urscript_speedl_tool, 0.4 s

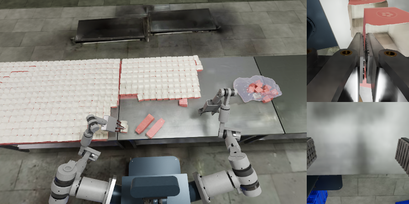R 399 1129 435, 1 100 -4, 100 -1 3, 81. L -245 1137 329, 37 93 9, 12 -14 98, 2. Camera 1256, -1 90 43, 100 1 0

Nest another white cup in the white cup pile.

speedl(in_tool([0.000, 0.000, 0.000, 0.00, 0.00, 0.00]), a=5) # right
rq_move(0) # right
speedl(in_tool([0.000, -0.022, 0.014, -0.02, 0.01, 0.01]), a=5) # left
rq_move(246) # left
